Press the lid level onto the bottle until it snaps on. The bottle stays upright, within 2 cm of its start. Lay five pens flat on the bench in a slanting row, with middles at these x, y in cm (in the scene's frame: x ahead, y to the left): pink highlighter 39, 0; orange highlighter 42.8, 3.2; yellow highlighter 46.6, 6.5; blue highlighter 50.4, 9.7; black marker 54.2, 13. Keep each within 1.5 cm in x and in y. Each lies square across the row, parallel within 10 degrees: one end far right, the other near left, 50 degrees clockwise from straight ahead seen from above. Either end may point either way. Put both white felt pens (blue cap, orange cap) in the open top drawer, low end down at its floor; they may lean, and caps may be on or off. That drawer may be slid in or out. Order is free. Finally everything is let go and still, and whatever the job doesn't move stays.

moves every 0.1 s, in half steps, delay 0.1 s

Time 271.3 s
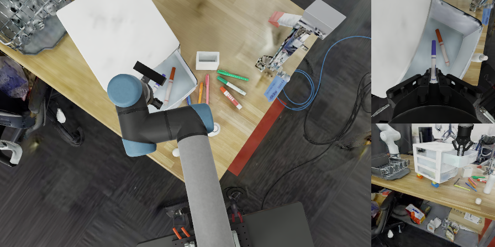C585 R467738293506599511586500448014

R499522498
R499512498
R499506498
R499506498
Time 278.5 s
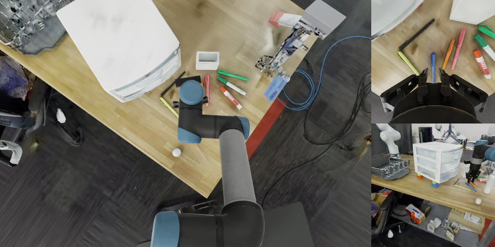C585 R502794294500600500599499516032

R499544498
R500534500
R500514500501500502468
R500504500501500502468
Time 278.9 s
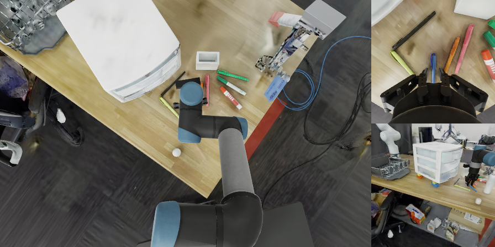C585 R502801294500600500599500517032

R500498500500500500469
R500498500500500500484
R500498500500500500487
R498498501500500500487
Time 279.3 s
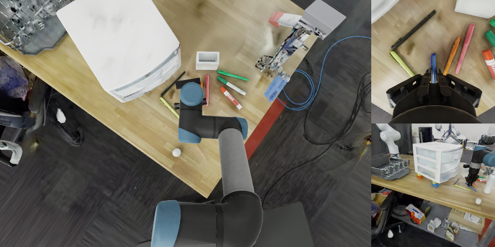C585 R502802294500600500599500517013

R498498501500500500487
hold
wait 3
R500482500
R500464500
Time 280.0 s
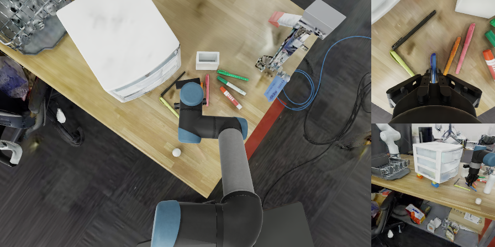C585 R502801294500600499599500517013

R485456481502514499490
R468458463502528499490
R444470431500548500490
R428478414500560500490
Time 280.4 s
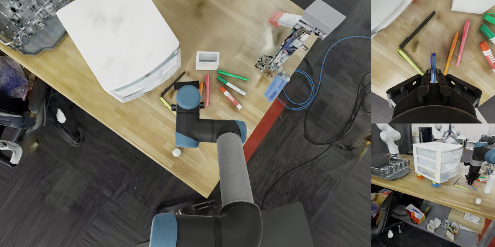C585 R498795289500600500600500506013

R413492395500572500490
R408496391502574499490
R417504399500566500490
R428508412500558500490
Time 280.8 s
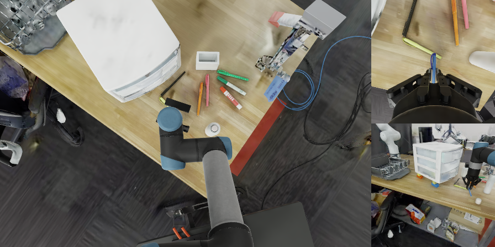C585 R483794271500600500593500463013

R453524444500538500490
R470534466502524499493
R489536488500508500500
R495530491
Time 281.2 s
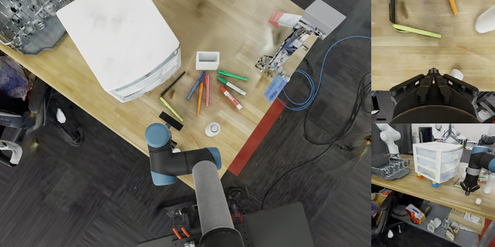C585 R475798261500600500582500443001

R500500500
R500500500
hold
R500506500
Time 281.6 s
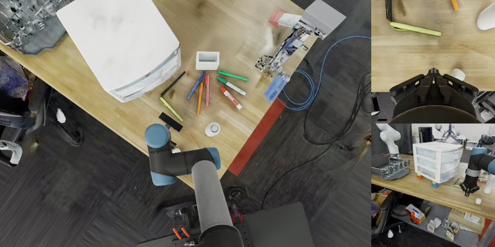C585 R475799260500600499581500442001

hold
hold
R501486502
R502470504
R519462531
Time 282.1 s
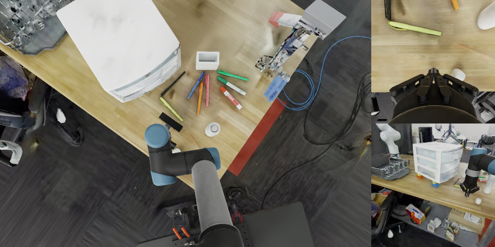C585 R475798260500600499581499442001

R534464557500496500499
R557470594502494499531
R566476612502492499531
R576482625500494500531
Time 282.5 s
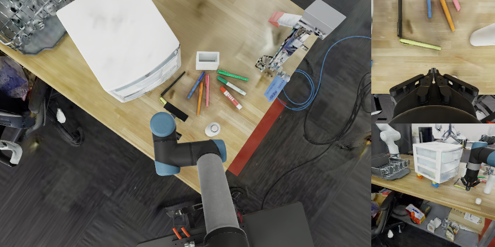C585 R482792272500600500583500444008

R576484625500494500518
R576484625500494500506
R575486623500492500500
R565494606500494500500
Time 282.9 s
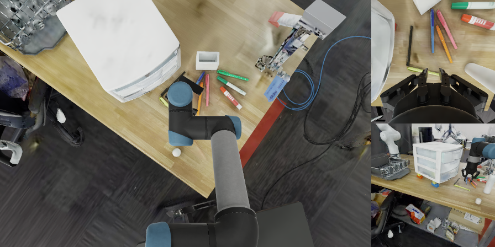C585 R495789295500600500585500447033

R555502588500494500500
R532518551
R517528527
R503526505
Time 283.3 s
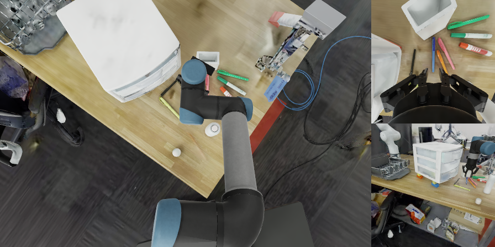C585 R504789309500600500587500450033

R502512504
hold
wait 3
R502514504
R502526504
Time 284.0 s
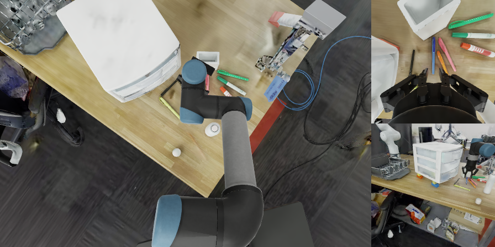C585 R504792309500600500587500450033

R502542504
R502550504500502500500
R503546501
R502536499
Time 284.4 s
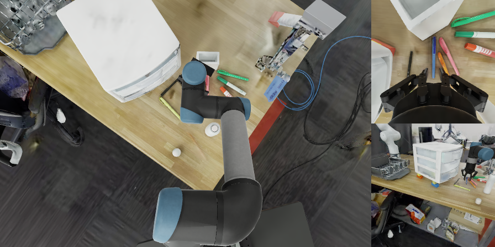C585 R504799310500600500586500450033

R501516497500500500467
R499506498500500500467
R499500498500500500469
R499500498500500500484
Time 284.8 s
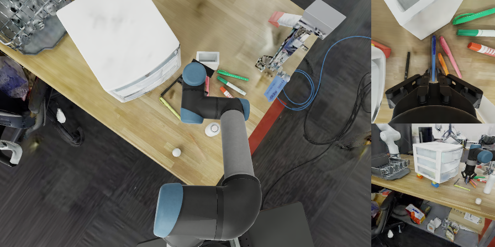C585 R504802310500600500586500450013

R499500498500500500491
R499500498500500500491
R498482496500500500491
R497464495
R479456466500502500491
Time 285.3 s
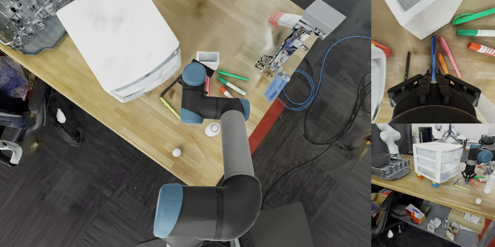C585 R504800310500600500586500450009

R462462439
R438472400501504502491
R426478383501506502491
R418486367501508502491
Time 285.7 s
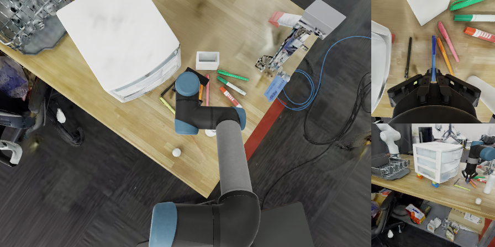C585 R497795297500600500585500448009

R416490368500506500491
R416496368500506500491
R416498368
R422504374502506499491
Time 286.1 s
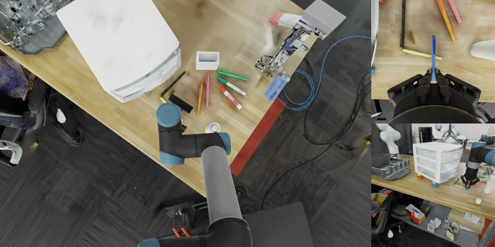C585 R482794273500600500583500445009

R424508379502506499491
R446522414
R464532442
R486534478
